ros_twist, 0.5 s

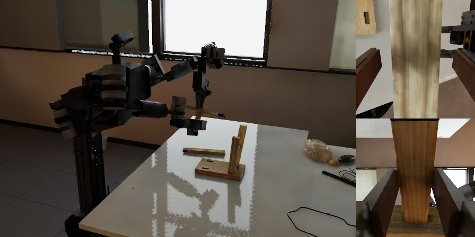R 451 -69 271, -1 94 -34, -100 0 1, 25. L 449 -16 332, 12 -54 -83, -1 -84 54, 56. Camera 948 -1676 910, -32 88 -34, 94 34 0

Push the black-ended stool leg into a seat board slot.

right_twist: {linear: {x: 0.000, y: -0.001, z: -0.001}, angular: {x: 0.00, y: 0.00, z: 0.00}}
right_gripper: {position: 0.000}
left_twist: {linear: {x: 0.002, y: -0.008, z: -0.015}, angular: {x: 0.00, y: 0.00, z: 0.00}}
left_gripper: {position: 0.000}
